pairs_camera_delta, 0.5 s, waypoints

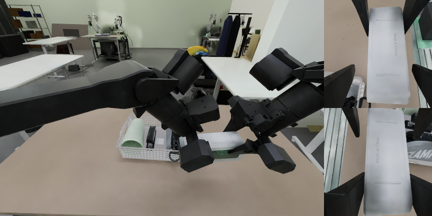R 175 91 349, -52 63 57, -3 -69 73, 44. L 108 86 351, 66 56 50, 3 64 -77, 75. Camera 468, 1 -83 -56

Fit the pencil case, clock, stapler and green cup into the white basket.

R: position x=+0 y=+0 z=+0 rotation rx=+0.0 ry=+0.0 rz=+0.1 grip=-22 | L: position x=+2 y=+2 z=+0 rotation rx=-0.2 ry=+0.2 rz=+0.5 grip=-54
